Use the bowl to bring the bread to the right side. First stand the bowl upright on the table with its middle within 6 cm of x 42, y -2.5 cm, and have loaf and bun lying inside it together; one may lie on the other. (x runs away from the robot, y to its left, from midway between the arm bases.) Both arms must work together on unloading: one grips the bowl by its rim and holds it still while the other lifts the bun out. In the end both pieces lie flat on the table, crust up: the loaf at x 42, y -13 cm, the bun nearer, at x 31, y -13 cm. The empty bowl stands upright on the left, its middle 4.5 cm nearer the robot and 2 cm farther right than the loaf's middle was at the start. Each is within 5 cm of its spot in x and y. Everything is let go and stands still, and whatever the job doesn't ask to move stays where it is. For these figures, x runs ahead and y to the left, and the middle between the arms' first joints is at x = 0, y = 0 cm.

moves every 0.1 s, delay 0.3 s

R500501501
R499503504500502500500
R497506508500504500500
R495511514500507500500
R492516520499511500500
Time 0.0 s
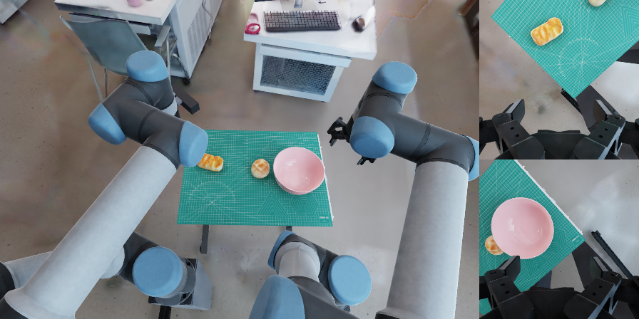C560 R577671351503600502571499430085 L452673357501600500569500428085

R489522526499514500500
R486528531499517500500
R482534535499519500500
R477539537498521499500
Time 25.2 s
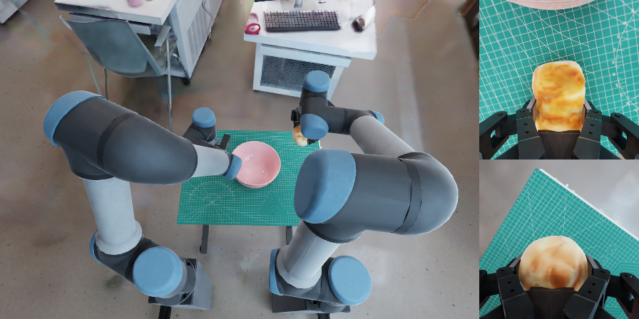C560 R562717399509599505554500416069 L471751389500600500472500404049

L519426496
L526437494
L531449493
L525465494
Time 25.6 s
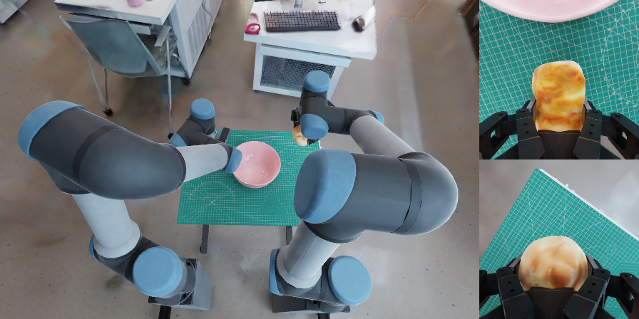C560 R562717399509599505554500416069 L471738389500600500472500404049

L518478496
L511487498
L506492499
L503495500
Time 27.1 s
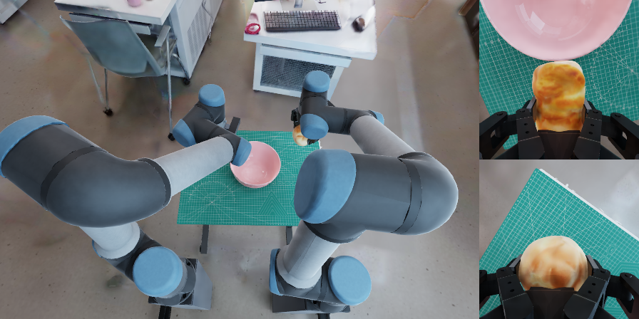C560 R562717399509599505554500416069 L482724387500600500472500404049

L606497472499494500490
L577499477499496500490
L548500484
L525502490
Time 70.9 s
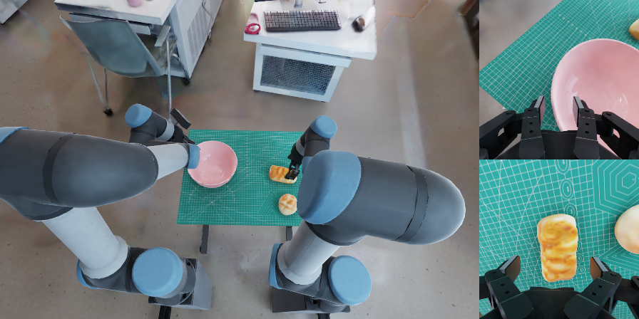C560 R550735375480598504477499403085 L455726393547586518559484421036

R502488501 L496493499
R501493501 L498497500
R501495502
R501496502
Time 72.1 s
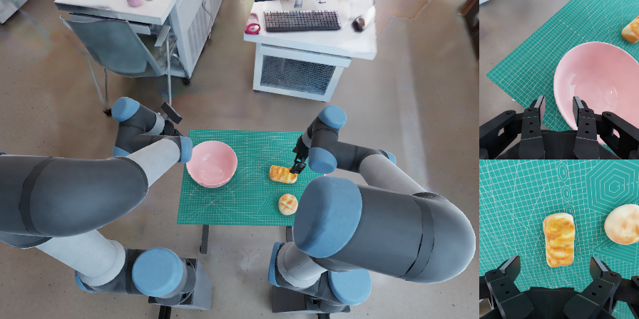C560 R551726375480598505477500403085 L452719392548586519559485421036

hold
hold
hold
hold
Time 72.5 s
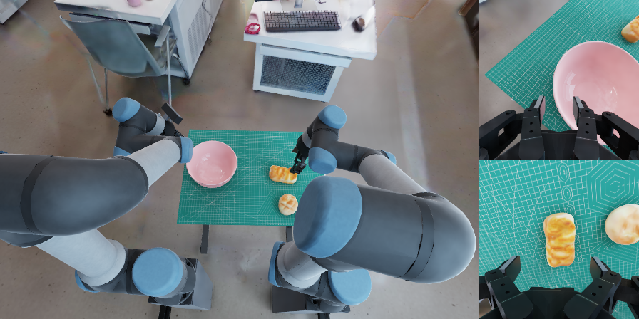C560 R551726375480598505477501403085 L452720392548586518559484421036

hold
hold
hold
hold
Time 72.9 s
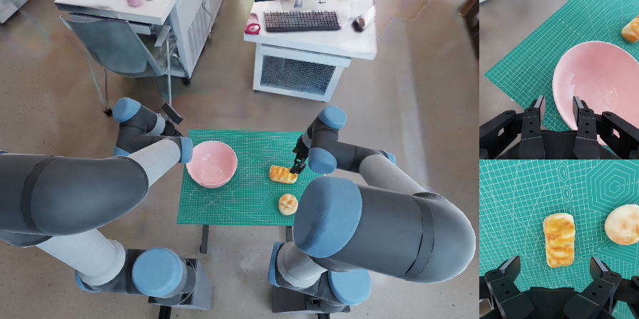C560 R551726375480598505477500403085 L452720392548586518559484421036

hold
hold
hold
hold
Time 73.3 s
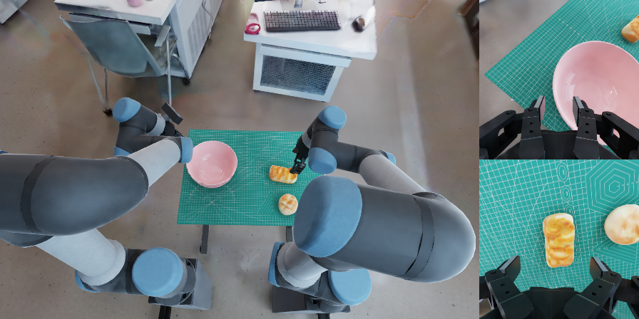C560 R551726375480598505477500403085 L452720392548586518559484421036

hold
hold
hold
hold
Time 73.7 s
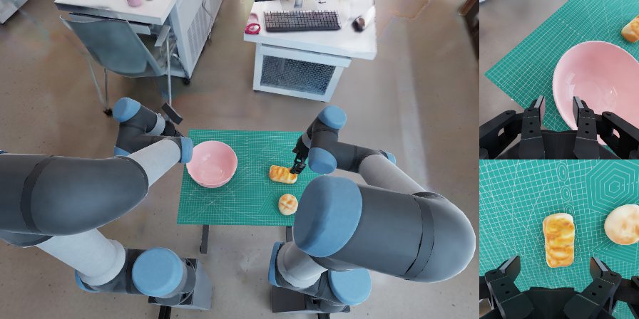C560 R551726375480598505477500403085 L452720392548586518559484421036

done
